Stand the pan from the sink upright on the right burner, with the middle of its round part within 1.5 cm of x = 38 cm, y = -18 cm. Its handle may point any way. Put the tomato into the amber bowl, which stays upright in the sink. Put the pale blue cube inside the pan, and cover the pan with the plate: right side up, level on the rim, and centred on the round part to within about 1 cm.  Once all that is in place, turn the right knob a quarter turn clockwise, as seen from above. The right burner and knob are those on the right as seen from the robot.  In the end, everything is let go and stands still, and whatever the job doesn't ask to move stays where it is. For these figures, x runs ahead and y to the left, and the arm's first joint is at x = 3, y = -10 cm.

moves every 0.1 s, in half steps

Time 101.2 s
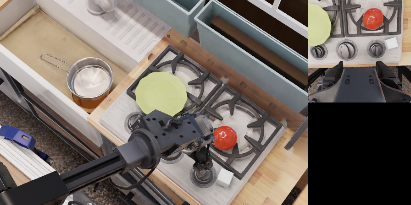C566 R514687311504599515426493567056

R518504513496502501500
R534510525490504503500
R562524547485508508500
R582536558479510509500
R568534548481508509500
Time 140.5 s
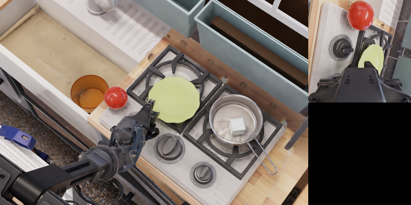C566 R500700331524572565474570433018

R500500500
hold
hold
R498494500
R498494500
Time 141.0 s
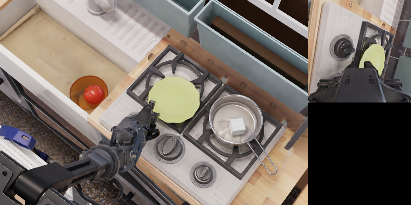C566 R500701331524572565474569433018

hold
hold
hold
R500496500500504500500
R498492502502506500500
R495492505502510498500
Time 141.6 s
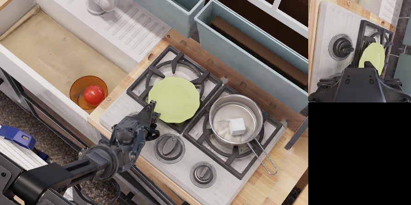C566 R501701331528572564471570435018

R495492505502516498500
R493490509504516499500
R498486516506516499500
R496492513504516499500
R493498509502518500500
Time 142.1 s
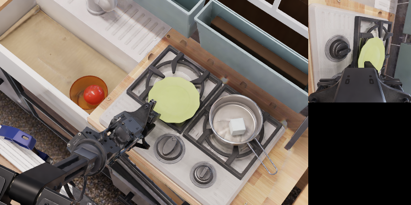C566 R500700331540571558459570441018

R493498509500514500500
R495496509502508500500
R498492510
R499494508
R499496506
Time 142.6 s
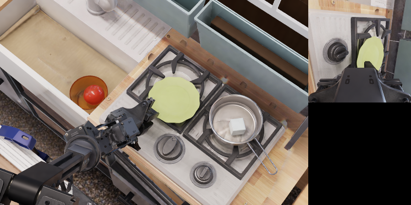C566 R499699332543571556456570444018

R501496506
R501496506
R501498504
hold
hold
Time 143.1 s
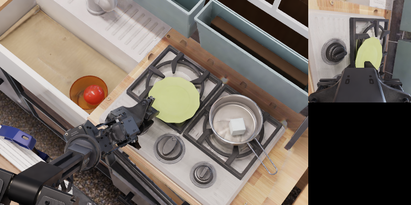C566 R499699332543570556457571444018

hold
R505504503500504502500
R509510505500506502500
R514520510498508502500
R516528514498508502500
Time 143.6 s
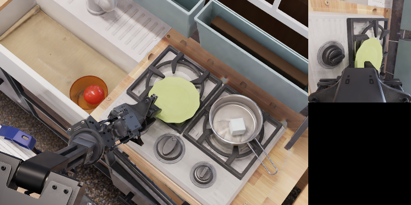C566 R501701334544570556455571446018

R514526514
R514522510
R513512506
R510508502
R506504501498504500483
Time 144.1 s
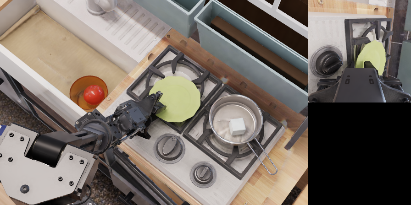C566 R503704337545571555454571447012

R504502499498504500483
R502500500500500500494
R501506494498500502495
R499506494496500503495
R497496492503500495495
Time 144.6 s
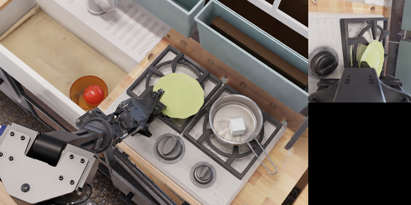C566 R504703338546569556455573448006

R497488490511500490495
R497478496522500483495
R495476497527498478496
R494462499529496475497
R496448501529498475500
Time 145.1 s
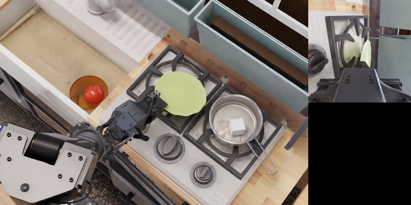C566 R504697337557547567469588465002

R496454501520498483500
R496462501512498488500
R500474498507498493499
R498488498
R498494498
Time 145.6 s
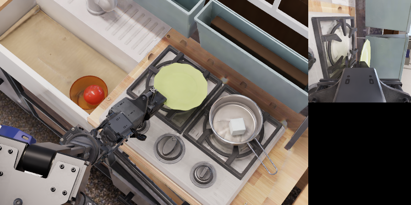C566 R504692337560539570474592471002

R500494500
R500496500
R500496498
R498496498
hold
hold
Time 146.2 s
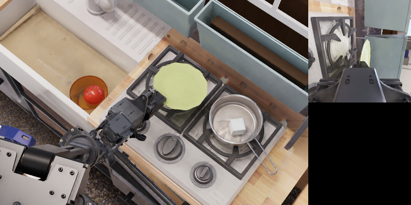C566 R503691337559538571475592472002

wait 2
R522496499502504502499
R542494496505508503499
R580496480501516506499
R604504466497520507499
R605504460499526504499
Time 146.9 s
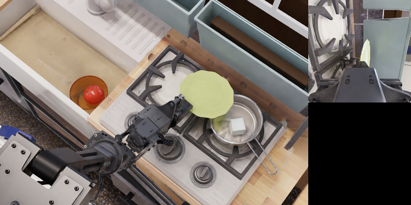C566 R517691333563539567472592472002

R593510457499526504499
R560516469499520504499
R537516478501516504499
R517510491500508502499
R510506497
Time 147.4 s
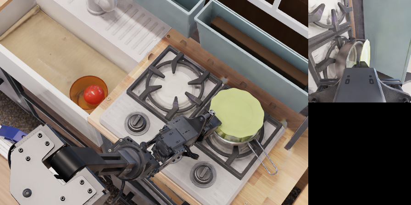C566 R528693327569542559468591473002

R506502499
R504502501
R506502501
R504502501
R504502499
hold
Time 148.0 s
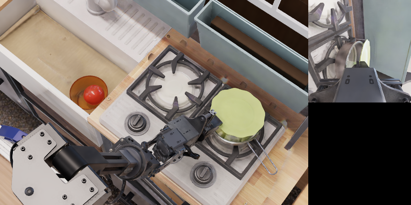C566 R528693327570541559468591474002

hold
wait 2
R500504502
R502508500
R499516494
R495520491499500504499
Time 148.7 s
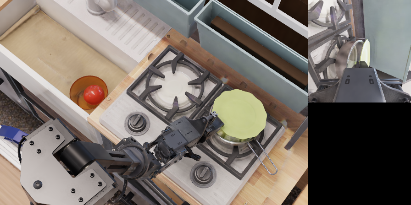C566 R529694327570540558468591476002

R499508496496500503514
R505490503498498498512
R505488503496498501508
R502490502493498505500
R498492500488498512500
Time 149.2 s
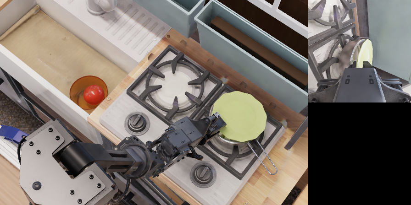C566 R529695327568547556462588472013

R496494499482498517500
R491492495484498517500
R489492492490498512500
R480496487493496507500
R471500484493496505500
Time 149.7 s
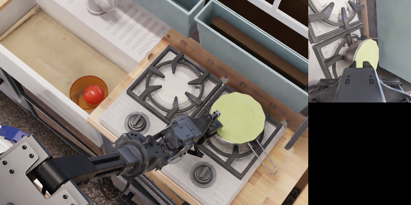C566 R527694325561560551452580463013

R476502486494496503500
R480502489496496503500
R489500494
R491500497
R493500497
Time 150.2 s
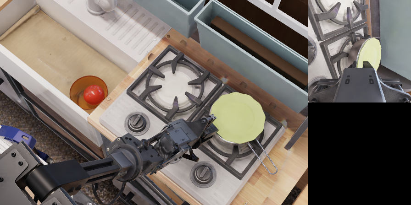C566 R526695324561561551452579462013

R493500497
R491500497
R492500499
R496500499
hold
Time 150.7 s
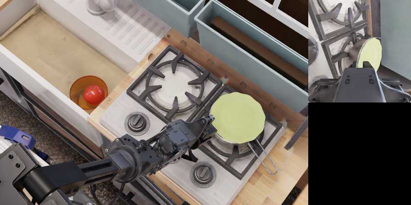C566 R525694323560562551452579461013

hold
hold
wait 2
R497492494500502500511
R492486487498504502511
R498488490505514519507
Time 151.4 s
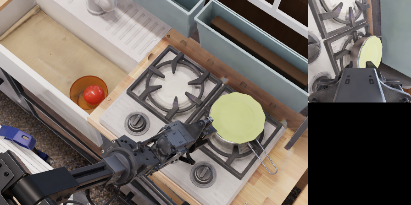C566 R524693322560563549450578461023

R503492495511522535500
R511512492506536550500
R517524489501546561500
R514526486501550562500
R513524478497550559500
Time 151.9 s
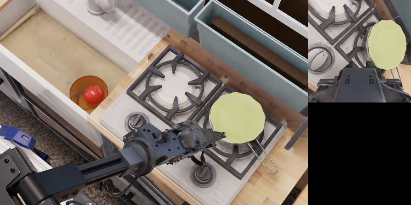C566 R523697319538585535411544488024

R512514474492554556500
R510510472490556554500
R508504471487556548500
R507502469483558547500
R506502471482552541500
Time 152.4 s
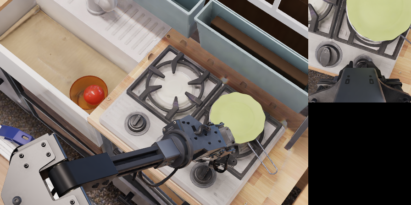C566 R524698311501599513408496539024

R506506471481548537500
R501518482489530522500
R501528492495512509500
R497520496497506507500
R502510500
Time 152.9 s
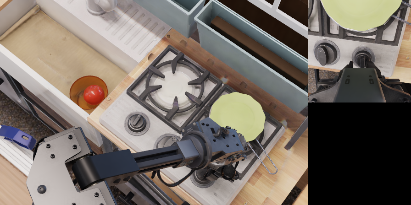C566 R524701308489599507417487555024

R504506499
R504506499
R504506499
R502506500
R502504500
hold
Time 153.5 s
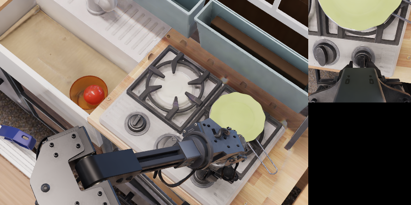C566 R523701308488599506418487556024

hold
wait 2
R500506500502498498500
R500510500502496498500
R502516500
R500522502
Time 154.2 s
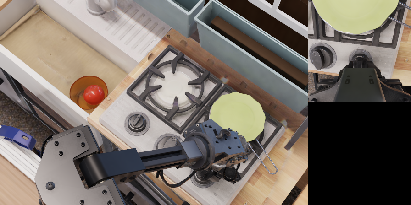C566 R525703308490599507418488556024

R498520500
R498514500
R498508500500496502476
R498504500500496502476
R496502501500498500489
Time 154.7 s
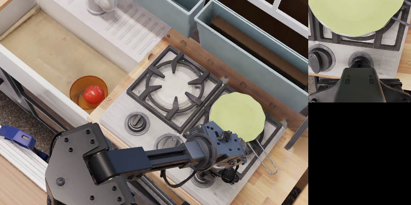C566 R525706308489599507418487556008

R500500500500498500493
R500500500500498500493
R500502500500498500493
R502496500500516498493
R502492502501534496493
R502494502501564496493
R502494500500582498493
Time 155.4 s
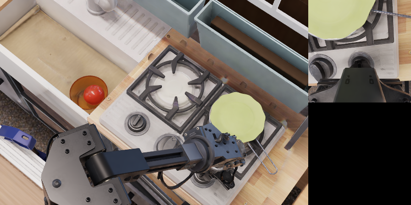C566 R525706308492599509434488574008

R500496502500584500493
R499496504500584498493
R498496502500584498493
R500496502500582498493
R500496502500584498493
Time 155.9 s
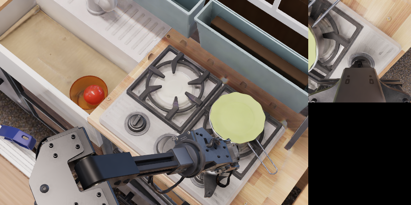C566 R524706308501599512517488598008

R500496502500584498493
R500496502500562498493
R501496504502542498493
R501496504502522498493
R499496504502506498493
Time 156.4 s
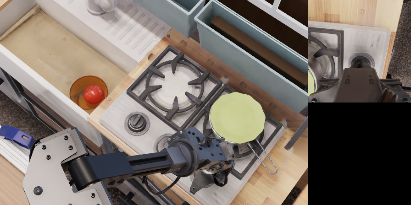C566 R524706308506599510556488582008

R501496504
R499498504
R499496504
R501496504
hold
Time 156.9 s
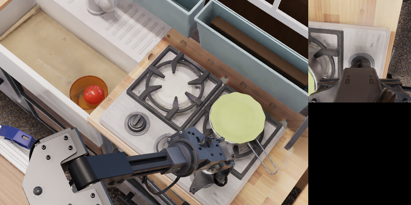C566 R524706308506599510556488582008

hold
R500500502500500498523
R500500502500500498523
R498500500500498502517
hold
hold
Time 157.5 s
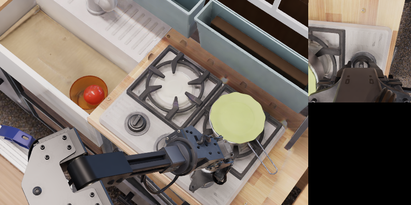C566 R524706309508599511556487582029

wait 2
R500478502
R501458504
R474438512500500498527
R446424518499500496527
R441436521501498496515
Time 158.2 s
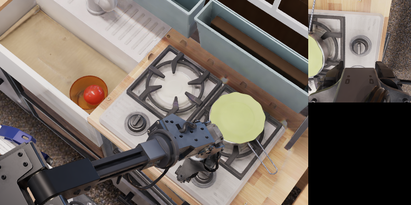C566 R517694311506599510557489581055

R450454518
R473478508
R490492503
hold
hold
hold
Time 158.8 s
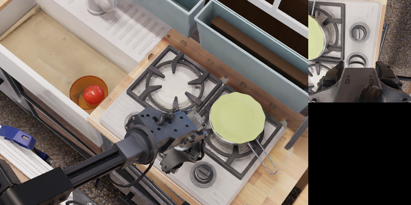C566 R512690312507599510556488582055

hold
hold
hold
hold
hold
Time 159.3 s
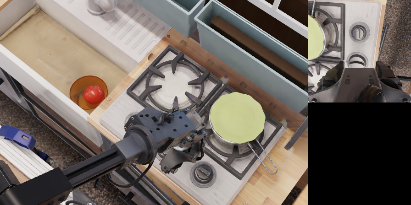C566 R512690312507599510556488582055

hold
hold
hold
hold
hold
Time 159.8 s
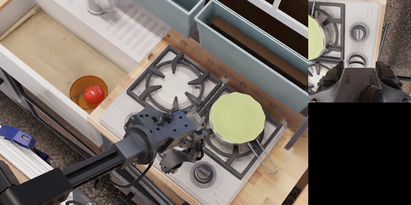C566 R512690312507599510556488582055

hold
hold
hold
hold
hold
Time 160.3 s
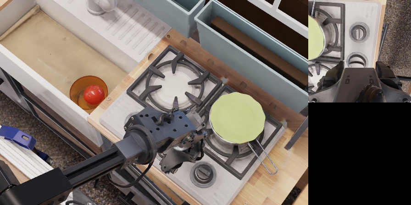C566 R512690312507599510556488582055

done
